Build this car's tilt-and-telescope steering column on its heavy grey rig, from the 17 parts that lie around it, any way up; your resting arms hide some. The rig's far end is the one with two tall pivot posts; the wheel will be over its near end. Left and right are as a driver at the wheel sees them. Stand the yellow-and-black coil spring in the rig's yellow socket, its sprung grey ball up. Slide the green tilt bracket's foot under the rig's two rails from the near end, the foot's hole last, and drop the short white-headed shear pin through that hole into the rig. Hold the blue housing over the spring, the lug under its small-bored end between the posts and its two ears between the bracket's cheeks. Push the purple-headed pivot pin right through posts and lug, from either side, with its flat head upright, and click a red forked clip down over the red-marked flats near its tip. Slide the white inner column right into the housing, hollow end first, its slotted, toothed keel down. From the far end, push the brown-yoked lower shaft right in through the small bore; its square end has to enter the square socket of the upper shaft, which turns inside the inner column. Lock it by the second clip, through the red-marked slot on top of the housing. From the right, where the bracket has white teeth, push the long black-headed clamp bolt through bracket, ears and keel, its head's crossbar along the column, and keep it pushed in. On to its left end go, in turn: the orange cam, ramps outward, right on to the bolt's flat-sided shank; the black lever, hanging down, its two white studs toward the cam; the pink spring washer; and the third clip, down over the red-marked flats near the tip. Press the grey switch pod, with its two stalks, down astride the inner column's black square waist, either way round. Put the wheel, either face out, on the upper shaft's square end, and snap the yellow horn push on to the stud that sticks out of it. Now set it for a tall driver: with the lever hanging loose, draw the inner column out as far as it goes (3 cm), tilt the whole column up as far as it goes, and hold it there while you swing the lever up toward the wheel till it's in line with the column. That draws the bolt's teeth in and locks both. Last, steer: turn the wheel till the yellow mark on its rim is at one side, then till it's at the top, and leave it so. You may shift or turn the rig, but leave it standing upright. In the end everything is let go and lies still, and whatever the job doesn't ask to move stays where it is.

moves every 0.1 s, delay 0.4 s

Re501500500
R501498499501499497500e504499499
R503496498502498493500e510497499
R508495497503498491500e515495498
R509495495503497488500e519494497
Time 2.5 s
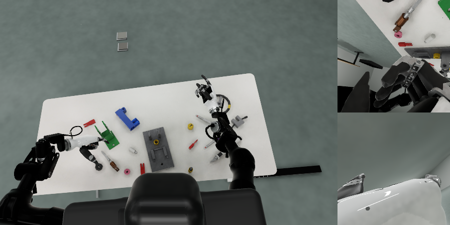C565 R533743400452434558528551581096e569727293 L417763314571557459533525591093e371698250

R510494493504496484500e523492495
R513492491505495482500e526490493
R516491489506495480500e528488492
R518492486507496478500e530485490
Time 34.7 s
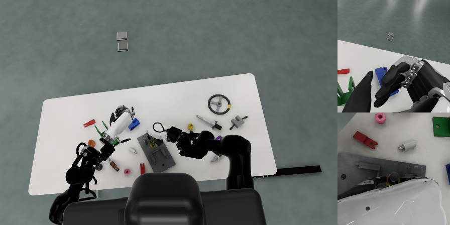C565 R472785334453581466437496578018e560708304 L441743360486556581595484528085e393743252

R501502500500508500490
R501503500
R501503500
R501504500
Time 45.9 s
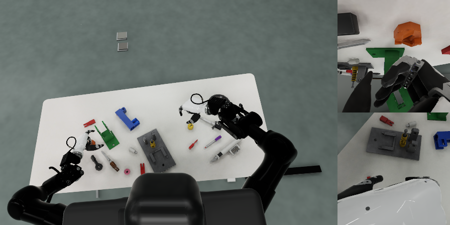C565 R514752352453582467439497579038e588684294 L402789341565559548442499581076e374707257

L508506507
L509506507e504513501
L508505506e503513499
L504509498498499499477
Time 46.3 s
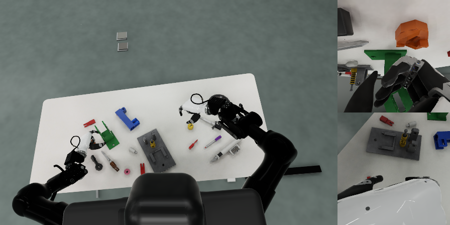C565 R514752352453582467439497579038e588684294 L405792343566559547442499582065e376710259

L502505499499500499477
L500501501500500500460
L500500501500500500462
L500500501500500500470
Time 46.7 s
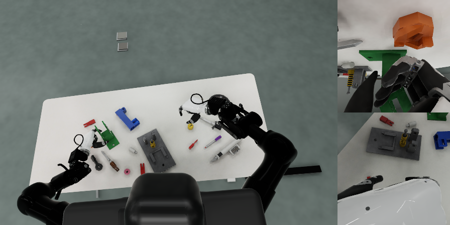C565 R514752352453582467439497579038e588684294 L408794345566559547442499582051e377713260

L500500501500500500470
L500500500500500500470
hold
hold
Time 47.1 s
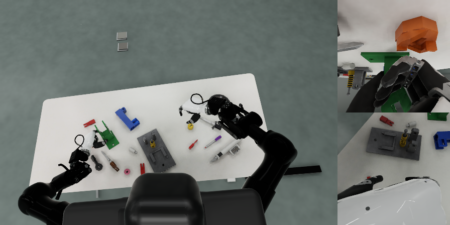C565 R514752352453582467439497579038e588684294 L408795345566559547442499582035e377713259

L500488500
L500476500
L492462503
L485456504
L479454504e490475480
L477456504e492477479
L483477499
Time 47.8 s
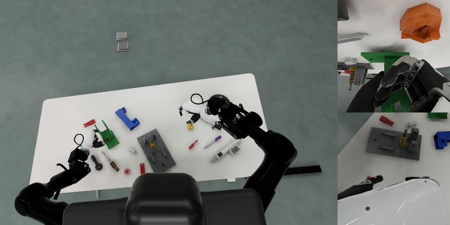C565 R514752352453582467439497579038e588684294 L409788344567559545443501582035e375709257

L492491500
L499497501
L499498501
L499498501
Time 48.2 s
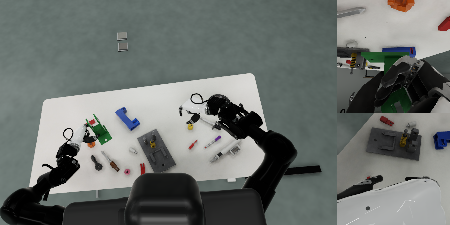C565 R514752352453582467439497579038e588684294 L401773345566559547442500582035e372701252

L499498501
L499498501
hold
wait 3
L504500502500500499490e501501502
